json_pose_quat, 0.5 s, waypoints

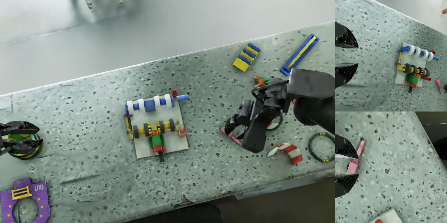R 356 -262 58, -8 24 -97, 50 85 17, 26. L 401 301 212, 14 -56 -82, -97 -25 0, 26. Camera 148 -13 1018, 31 -5 -95, -17 -99 0
{"right": {"position": [0.356, -0.262, 0.058], "rotation": [0.072, -0.251, -0.959, -0.106], "gripper": 0.026}, "left": {"position": [0.401, 0.301, 0.212], "rotation": [0.185, 0.754, -0.584, 0.237], "gripper": 0.026}}

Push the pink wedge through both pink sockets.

{"right": {"position": [0.367, -0.256, 0.059], "rotation": [0.049, 0.031, -0.997, -0.054]}, "left": {"position": [0.401, 0.301, 0.211], "gripper": 0.027}}
